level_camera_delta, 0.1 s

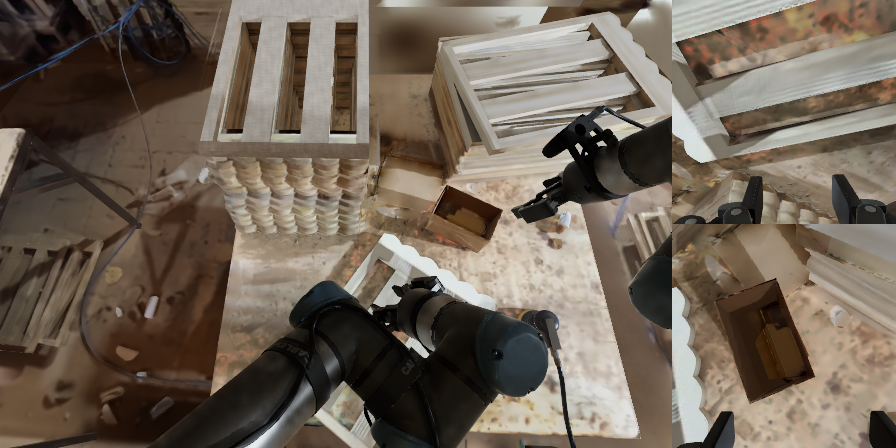R 356 625 332, -21 95 25, 77 1 63, 88. L 79 666 150, -30 88 36, -77 0 -64, 49. Camera 832, -2 91 41, 100 2 0

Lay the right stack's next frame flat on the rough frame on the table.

R547461536500508500499 L525467564500509500499
